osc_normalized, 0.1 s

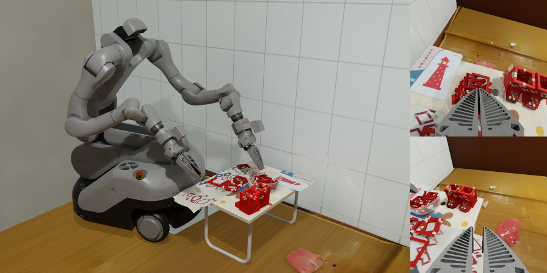R 420 -236 140, 74 -10 -67, -14 -99 0, 20. L 646 -2 105, 52 -21 -83, -16 -98 14, 0. Camera 976 -1670 868, -32 88 -34, 94 34 0

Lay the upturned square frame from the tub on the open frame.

[0.000, 0.000, 0.000, 0.000, 0.000, 0.000, 0.65, 0.005, -0.010, -0.036, 0.000, 0.000, 0.000, 0.65]
